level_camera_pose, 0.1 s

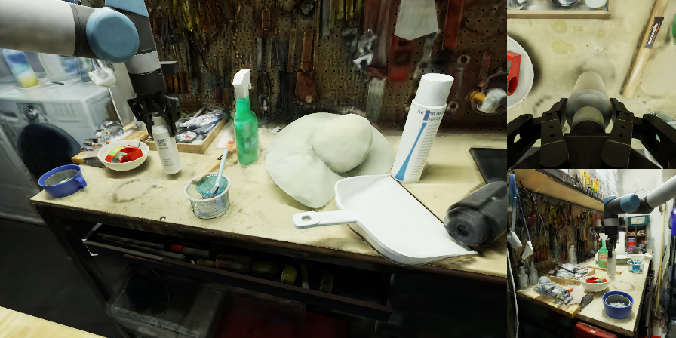R -264 298 662, 0 100 0, 97 0 -24, 48. Camera 443, -4 55 83, 100 7 0
R434574416500600500597500476048

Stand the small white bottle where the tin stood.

R434579416500600500597500476008
